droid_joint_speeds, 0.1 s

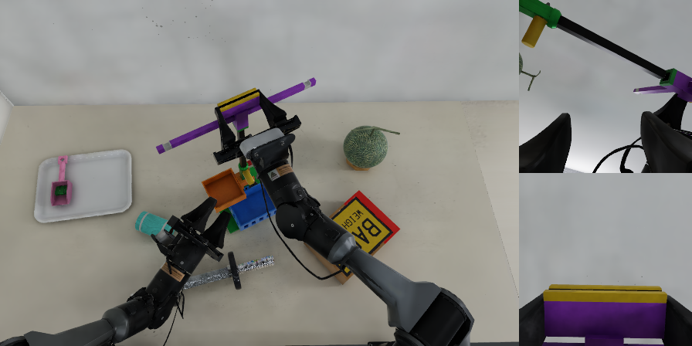R joints 46 93 -76 37 -31 -35, 416 18 448, 88 44 19, 45 -89 0, 76. L joints -48 76 -18 -16 -62 -108, 280 73 278, 83 -55 9, 20 44 88, 51. Camera -2 -7 1046, 43 -1 -90, -2 -100 0

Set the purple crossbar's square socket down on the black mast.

[0.00, 0.00, 0.00, -0.01, 0.00, 0.01, 0.66, 0.00, 0.00, 0.00, 0.00, 0.00, 0.00, 0.50]
